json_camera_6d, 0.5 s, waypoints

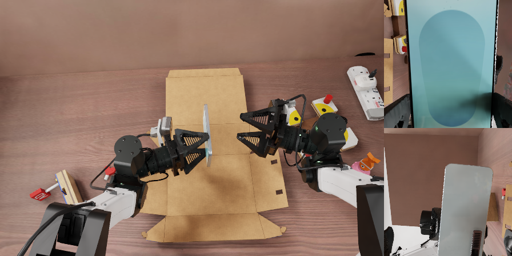R 124 -1 760, -97 -22 14, 1 49 87, 93. L 29 41 766, 94 -29 19, 0 -55 -84, 71. Camera 898, -1 -49 -87
{"right": {"position": [0.124, -0.001, 0.760], "rotation": [0.262, -0.844, 0.469, 0.014, 0.489, 0.872], "gripper": 0.093}, "left": {"position": [0.029, 0.041, 0.766], "rotation": [-0.348, -0.784, 0.514, -0.003, -0.547, -0.837], "gripper": 0.071}}

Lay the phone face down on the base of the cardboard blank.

{"right": {"position": [0.122, 0.008, 0.767], "rotation": [0.249, -0.839, 0.484, 0.018, 0.504, 0.863], "gripper": 0.094}, "left": {"position": [0.027, 0.035, 0.755], "rotation": [-0.363, -0.802, 0.474, -0.006, -0.507, -0.862], "gripper": 0.029}}
